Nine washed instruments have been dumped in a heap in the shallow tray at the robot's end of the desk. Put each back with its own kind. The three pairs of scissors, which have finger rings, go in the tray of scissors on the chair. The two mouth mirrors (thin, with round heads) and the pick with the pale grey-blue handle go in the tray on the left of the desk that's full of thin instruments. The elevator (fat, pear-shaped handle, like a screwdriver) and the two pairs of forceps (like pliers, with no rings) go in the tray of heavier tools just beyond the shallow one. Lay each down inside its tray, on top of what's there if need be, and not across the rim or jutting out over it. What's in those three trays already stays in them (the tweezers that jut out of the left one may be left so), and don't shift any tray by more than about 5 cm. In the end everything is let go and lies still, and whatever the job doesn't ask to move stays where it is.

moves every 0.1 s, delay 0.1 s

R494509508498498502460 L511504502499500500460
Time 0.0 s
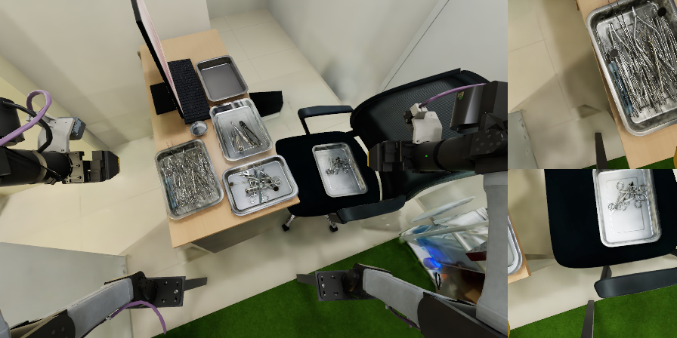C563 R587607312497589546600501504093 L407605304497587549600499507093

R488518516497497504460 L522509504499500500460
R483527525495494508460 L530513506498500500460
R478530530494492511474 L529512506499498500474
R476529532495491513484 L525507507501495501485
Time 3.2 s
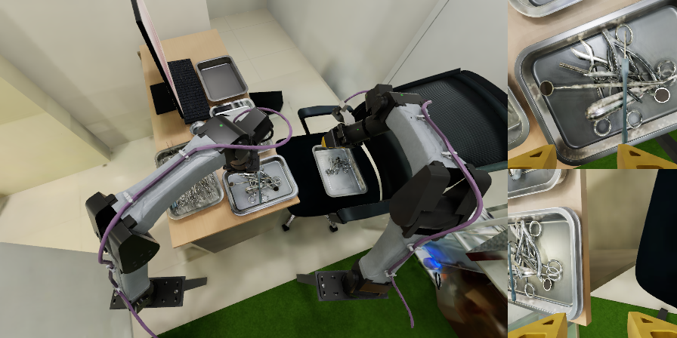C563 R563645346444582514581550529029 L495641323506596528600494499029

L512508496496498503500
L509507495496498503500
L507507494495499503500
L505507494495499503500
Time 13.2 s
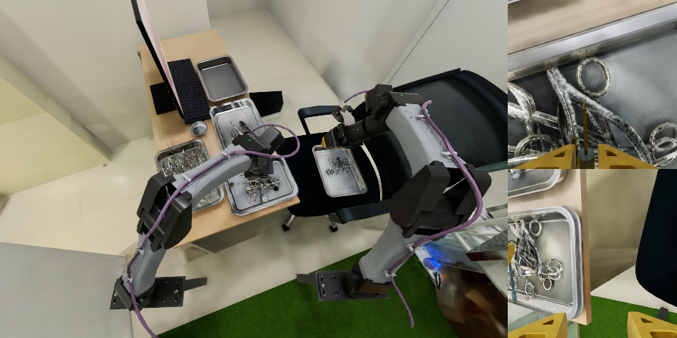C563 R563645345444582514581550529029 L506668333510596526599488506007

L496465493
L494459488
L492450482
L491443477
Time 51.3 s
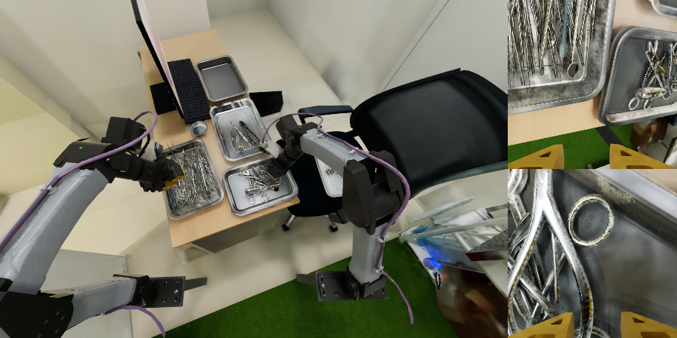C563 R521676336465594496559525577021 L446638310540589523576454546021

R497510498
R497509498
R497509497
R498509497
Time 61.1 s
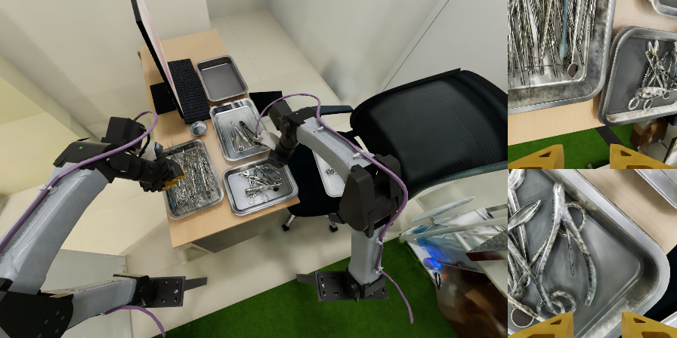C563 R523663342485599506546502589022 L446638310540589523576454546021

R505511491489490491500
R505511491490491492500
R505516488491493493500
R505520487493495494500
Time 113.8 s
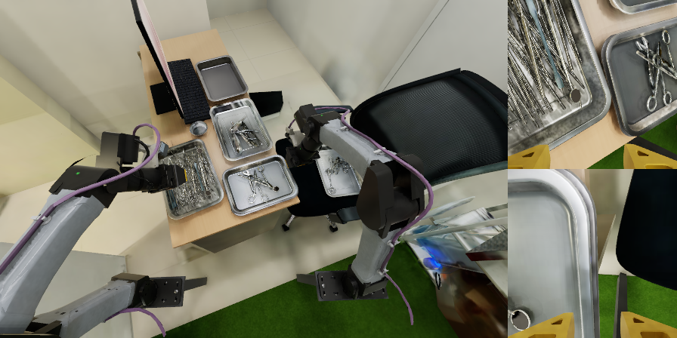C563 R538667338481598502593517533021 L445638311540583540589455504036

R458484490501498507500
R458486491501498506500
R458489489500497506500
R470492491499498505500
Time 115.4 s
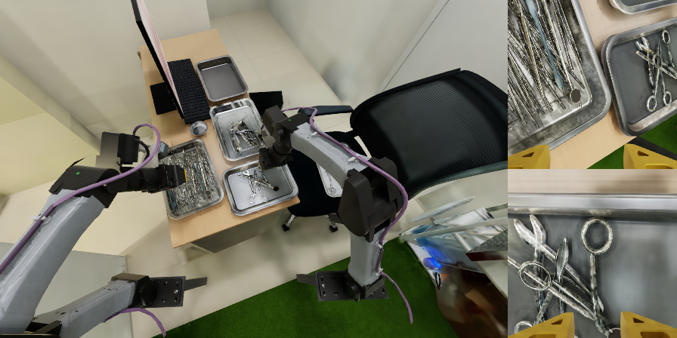C563 R515664335476597504591520536021 L445638311540583540589455504036

R491496492498498503500
R491496492498497503500
R491496492498497503500
R492497493498498503500
R495497495498498502500
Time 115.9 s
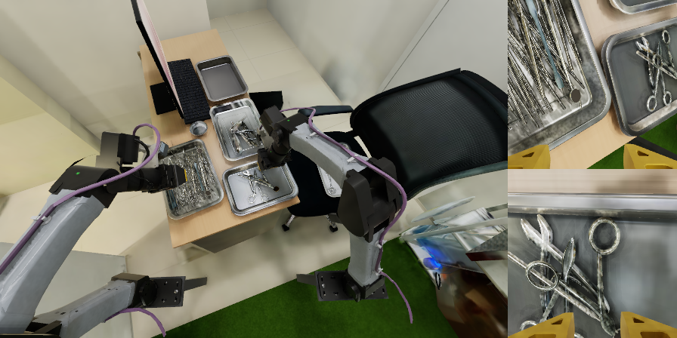C563 R513664334475597503590522537021 L445638311540583540589455504036

R498497497
R499498499
R501500498
R502501497
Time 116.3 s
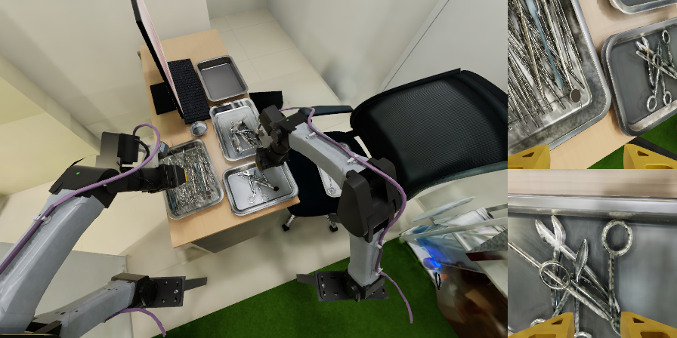C563 R512663334473596503589524538021 L445638311540583540589455504036

R502501498
R502501499
hold
hold
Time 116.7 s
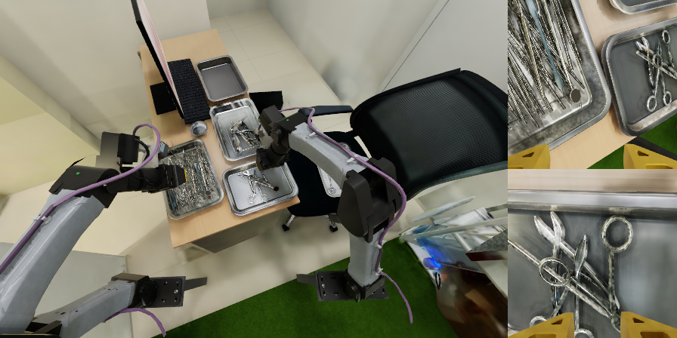C563 R512663333473596502590524537021 L445638311540583540589455504036

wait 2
R501512501
R501524502
R501524501
R501530502
R499529505
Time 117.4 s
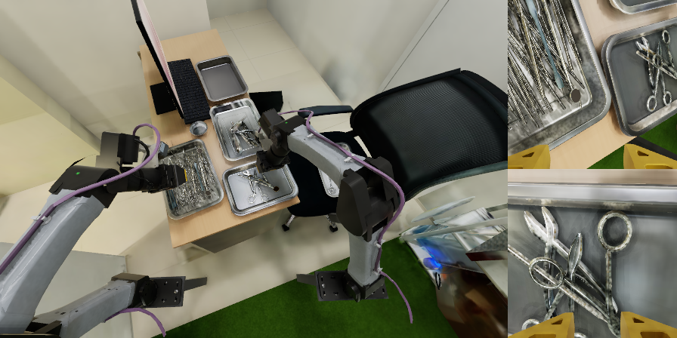C563 R513667332475597500590523538021 L445638311540583540589455504036

R498527506
R498524506
R499521505
R499518505
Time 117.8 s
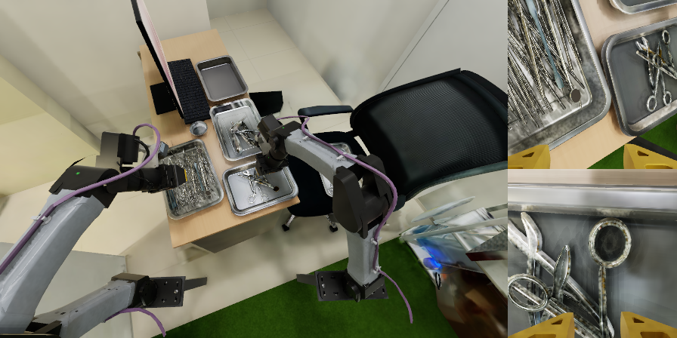C563 R512673333475597500590523538021 L445638311540583540589455504036

R499517504
R500517504
R500515503
R501516502
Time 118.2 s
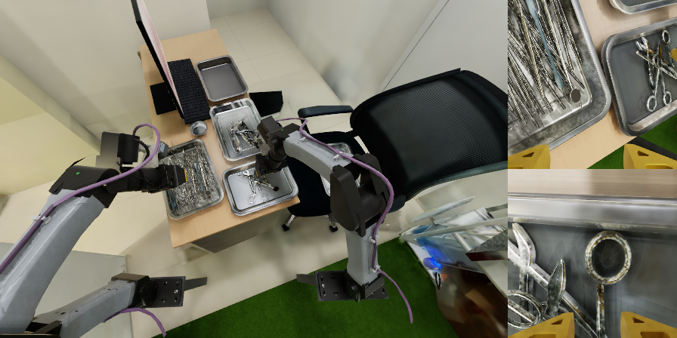C563 R512676334474597501590524538021 L445638311540583540589455504036

R501516502
R501516501
R501513501
R501511501
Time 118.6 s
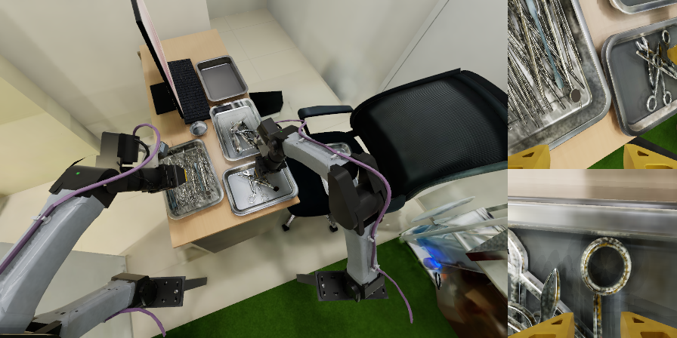C563 R512678334474597501590524538021 L445638311540583540589455504036

R501509501
R501509501
R502509501
R502507500
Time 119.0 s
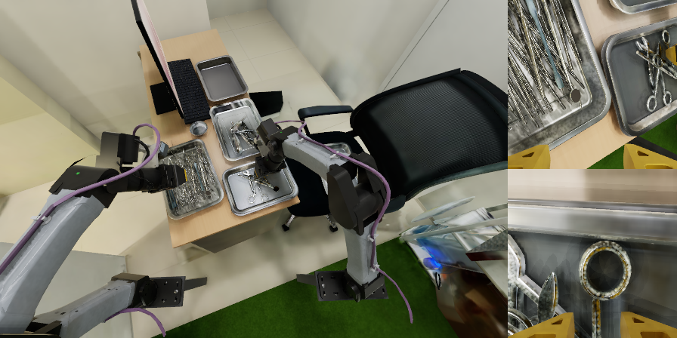C563 R512679334474597501589524538021 L445638311540583540589455504036

R501505501
R501502501
R501502501
R501502501
R500503501501500500495
R500502500501500500495
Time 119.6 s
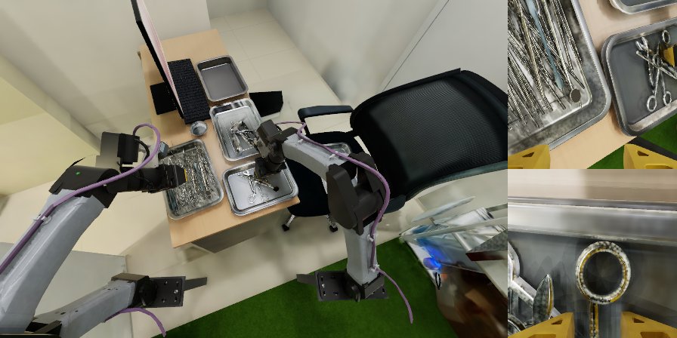C563 R512680334474597501589524538020 L445638311540583540589455504036

R501502500500500500494
R502502500500501500494
R501502499500500500494
R501502498500500500495
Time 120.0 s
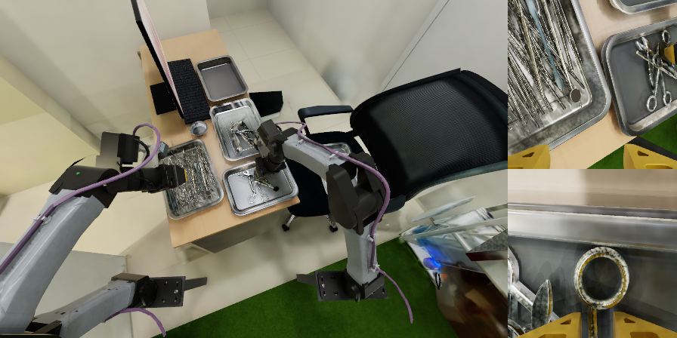C563 R512680335473596502589524538010 L445638311540583540589455504036

R501501498499500500495
R501501498499500500495
R501501497499500499495
R501501497
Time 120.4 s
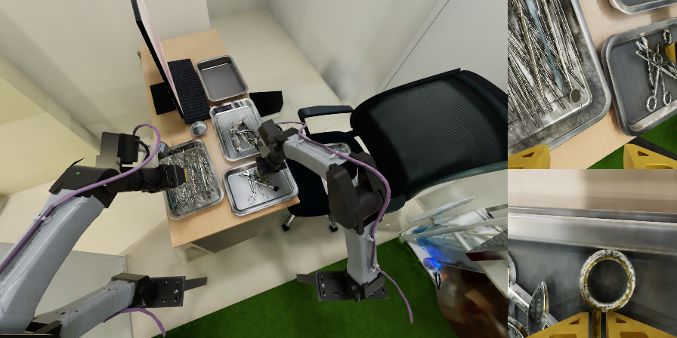C563 R512680335473596502589524538005 L445638311540583540589455504036

R501501497
R501494497499500499507
R501487497
R501474496
R501461496
R502441493
R501424492
R502416490503500502500
R501428490503500502500
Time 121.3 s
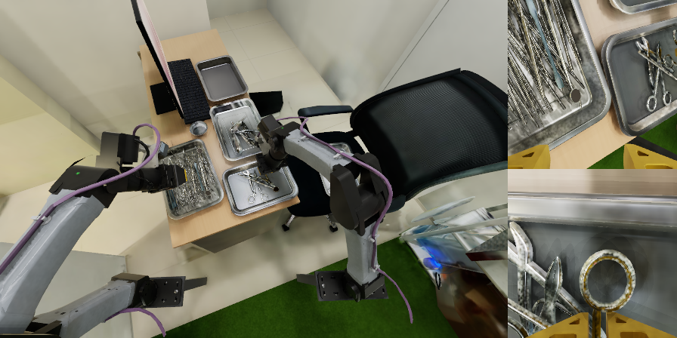C563 R513670334475597500590524537005 L445638311540583540589455504036

R502432487
R502451488
R502462489
R501467491
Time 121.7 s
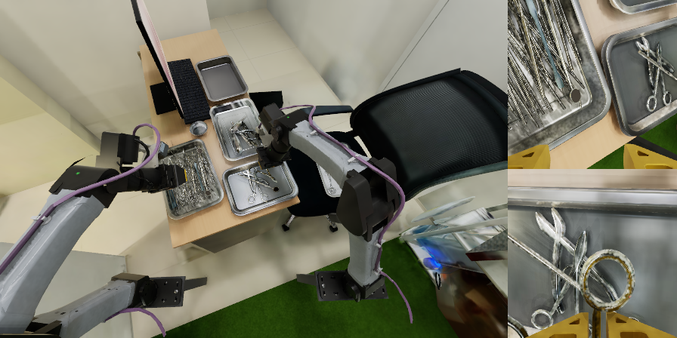C563 R513661333475597500590524537005 L445638311540583540589455504036

R500467494503500501500
R498467496504500502500
R498467497504500502500
R498470498504501502500
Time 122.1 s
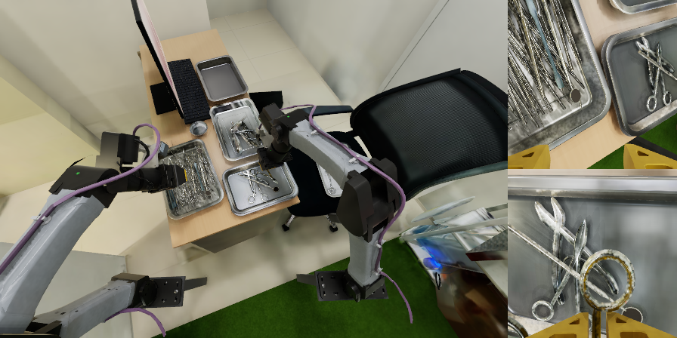C563 R513659331475597499590523538005 L445638311540583540589455504036

R500479499503501502500
R501493499
R501503499
R501507500
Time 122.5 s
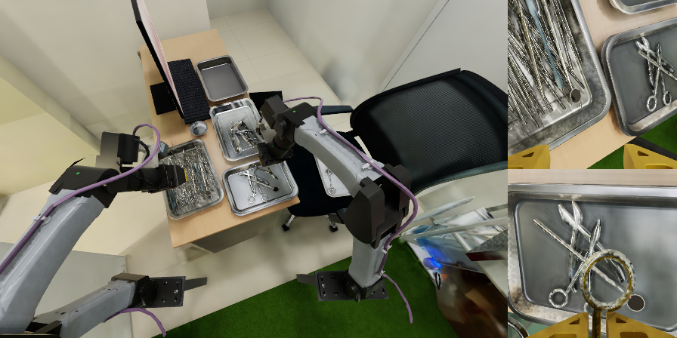C563 R513651331472596503589524539005 L445638311540583540589455504036

R500506501
R500506501
R500506501
R500506501
R500506501
R500506501
R500506501
R501506500
R501506500
R501505500
R501505500
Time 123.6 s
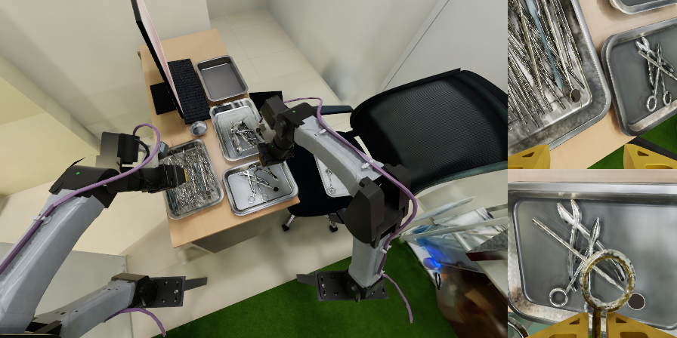C563 R513652331473596503589524538005 L445638311540583540589455504036

R501503500
hold
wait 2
R515502503500499499500
R529503506501498499500
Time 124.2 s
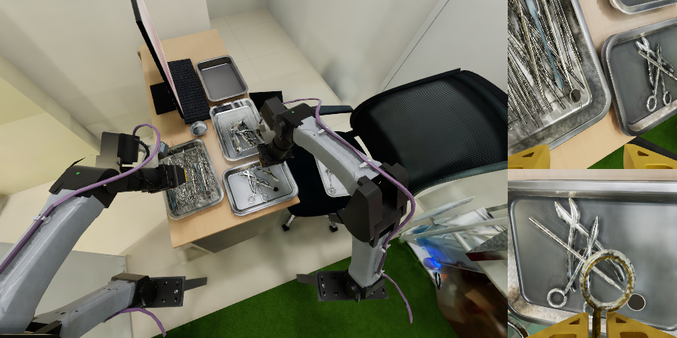C563 R513653331473596502589524538005 L445638311540583540589455504036

R540503509502496499500
R545498513504495501500
R543490515507494502500
R526483511508493503500
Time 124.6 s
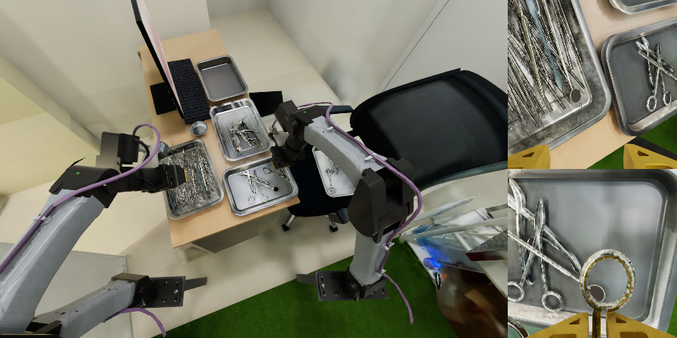C563 R526659332478597496591522536005 L445638311540583540589455504036

R524480510510492504500
R528480511510492504500
R535482512509492503500
R529482512509493503500
